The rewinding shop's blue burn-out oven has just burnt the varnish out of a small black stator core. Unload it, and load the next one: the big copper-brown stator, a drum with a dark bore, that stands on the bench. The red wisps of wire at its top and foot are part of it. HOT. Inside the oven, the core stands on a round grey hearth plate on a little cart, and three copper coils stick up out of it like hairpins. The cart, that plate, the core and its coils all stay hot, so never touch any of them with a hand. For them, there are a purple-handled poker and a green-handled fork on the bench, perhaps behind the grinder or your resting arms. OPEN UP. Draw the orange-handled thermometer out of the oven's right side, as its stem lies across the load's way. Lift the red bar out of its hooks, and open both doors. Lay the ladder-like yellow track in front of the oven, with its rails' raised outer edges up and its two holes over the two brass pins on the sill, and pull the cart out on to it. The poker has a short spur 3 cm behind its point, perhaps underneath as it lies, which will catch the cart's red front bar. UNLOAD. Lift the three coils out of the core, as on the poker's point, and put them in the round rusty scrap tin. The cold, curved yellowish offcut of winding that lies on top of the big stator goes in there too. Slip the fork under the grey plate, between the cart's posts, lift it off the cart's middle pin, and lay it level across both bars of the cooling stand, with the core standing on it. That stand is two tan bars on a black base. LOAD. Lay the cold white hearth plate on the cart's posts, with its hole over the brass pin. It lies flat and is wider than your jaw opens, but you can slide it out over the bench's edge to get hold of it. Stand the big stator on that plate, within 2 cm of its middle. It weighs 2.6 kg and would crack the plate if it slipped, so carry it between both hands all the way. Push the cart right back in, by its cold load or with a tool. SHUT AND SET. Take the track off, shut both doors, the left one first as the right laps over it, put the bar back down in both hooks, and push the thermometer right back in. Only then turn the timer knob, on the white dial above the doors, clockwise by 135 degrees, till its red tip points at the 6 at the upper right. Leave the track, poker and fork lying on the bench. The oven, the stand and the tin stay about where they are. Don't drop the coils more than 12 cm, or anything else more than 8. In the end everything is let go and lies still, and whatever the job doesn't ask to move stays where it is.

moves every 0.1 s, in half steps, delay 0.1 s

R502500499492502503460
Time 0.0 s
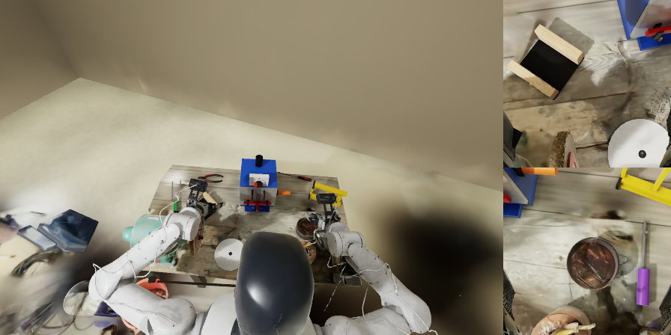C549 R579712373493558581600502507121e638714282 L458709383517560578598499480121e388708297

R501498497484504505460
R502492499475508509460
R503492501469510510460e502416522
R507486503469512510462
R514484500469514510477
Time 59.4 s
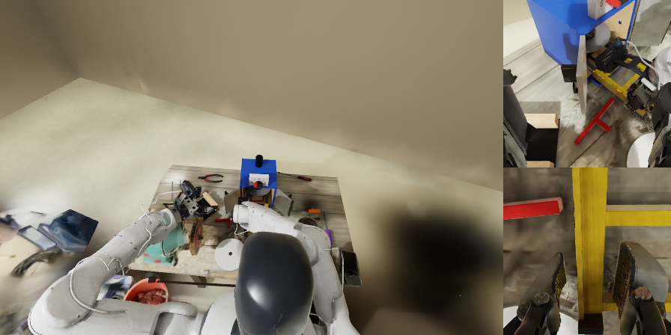C549 R500768382501596529600500497040e553670319 L462701382570523568569501428099e398647271

R500502496
R500480488
R500458481
R516442476498500501508
R532442472498500501508
R554458473498502501505
R564476474
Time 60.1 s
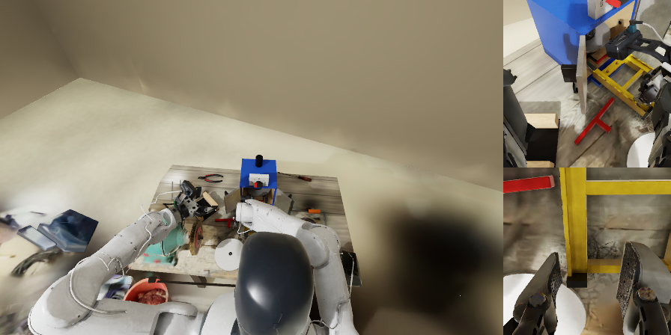C549 R504758378501596528600500497047e559662316 L462701382570523568569501428099e398647271

R568486473
R569488475
R570488477
R572488478
R543492485e517474478
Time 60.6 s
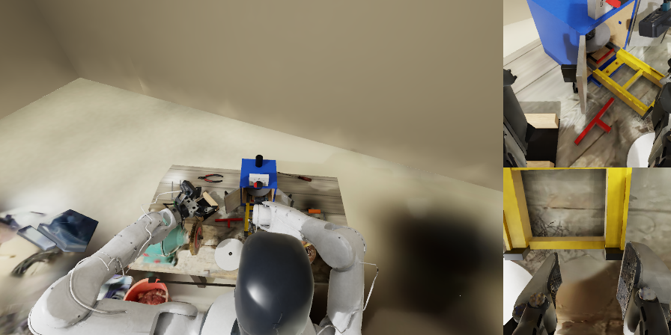C549 R521753372500596528600501497047e573653311 L462701382570523568569501428099e398647271

R544494487497500499500e516476476
R560492483
R576490482
R545494486
R545496488496502500500
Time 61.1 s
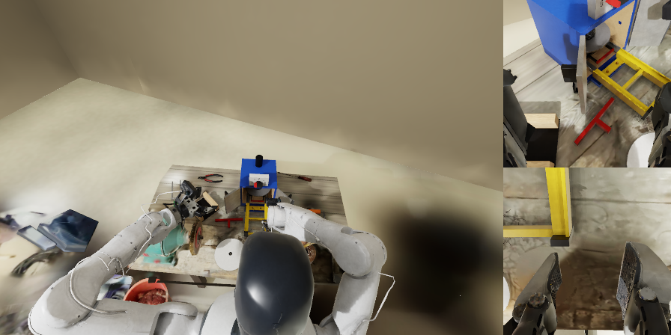C549 R535751370501596527600500497047e581647305 L462701382570523568569501428099e398647271

R560496486
R577494487497500499500
R573498485494500499500
R573500485
R574502486496500500500e555504479
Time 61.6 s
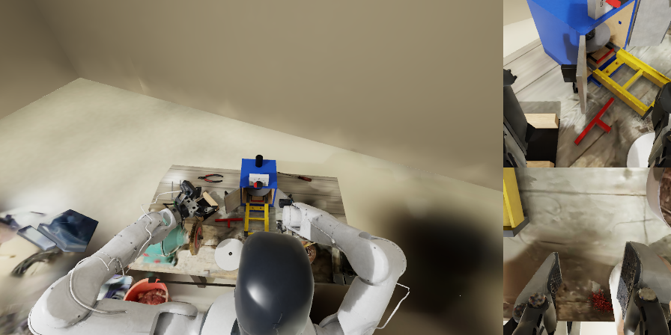C549 R551749367501597525600500497047e590645300 L462701382570523568569501428099e398647271

R574504486494500499500e555508482
R571510486494500499500
R570510484494500499500
R573514485492502498500
R571516486492502498500
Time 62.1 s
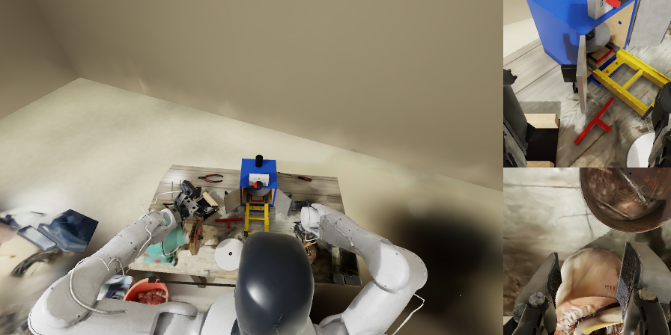C549 R569751365502598521600499498047e602647295 L462701382570523568569501428099e398647271

R572516487494502499500e541516486
R572518487496502500500e545520486
R568520488494502502500
R570520487494502502500
R542512492
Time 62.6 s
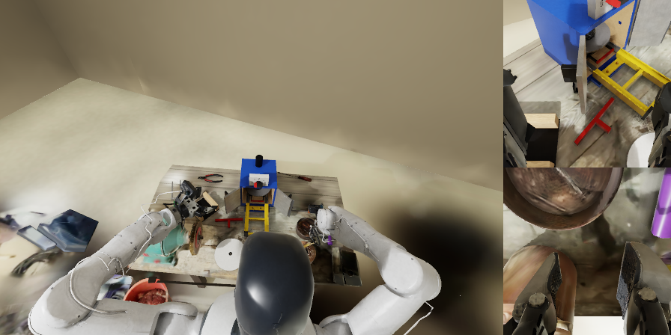C549 R587755362502599517600498498047e610650292 L462701382570523568569501428099e398647271

R540512492496502500500
R544512491496500500500
R550516490496504500500e530520491
R540512492e528520492
R525510494497502502500
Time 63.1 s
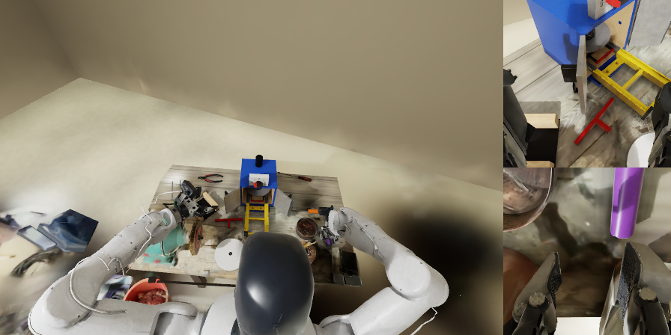C549 R599758361502599514600498497047e615652290 L462701382570523568569501428099e398647271

R519508493
R517508494
R516508495497500502500
R514506496
R516508495
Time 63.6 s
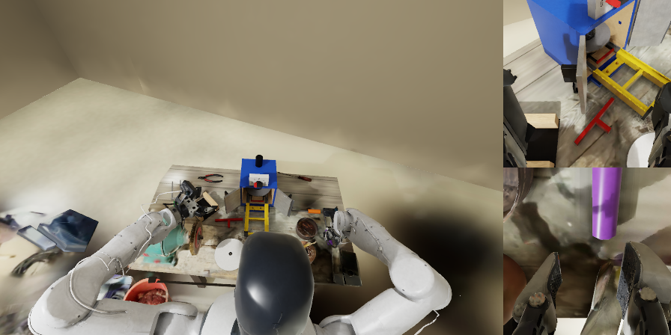C549 R604759360501599513600499497047e618654289 L462701382570523568569501428099e398647271

R513508494
R513506494
R508504495
R504504495
hold
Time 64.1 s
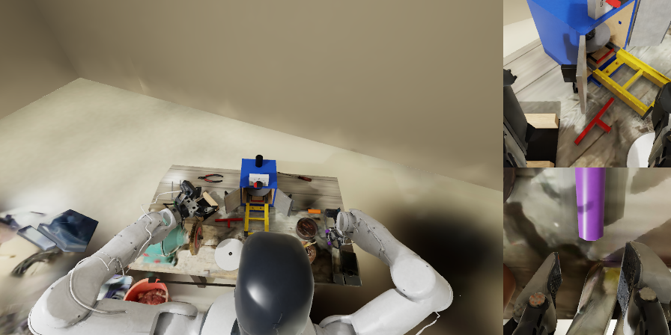C549 R607761360501599512600499497047e619655289 L462701382570523568569501428099e398647271

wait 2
R500518500
R501532502
R498536501
R497522499
R498518501
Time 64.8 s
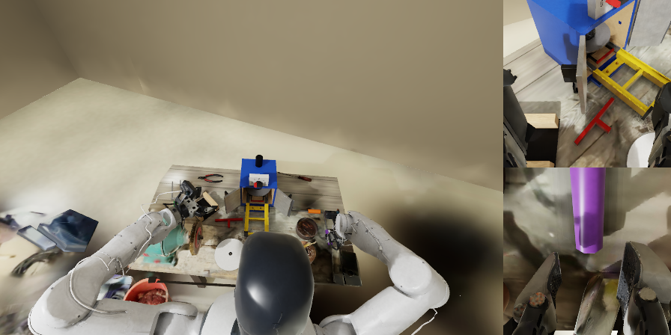C549 R607766360501599512600499496047e619657291 L462701382570523568569501428099e398647271

R499518503
R498518501
R498516501
R498514501
R498514501497500499500
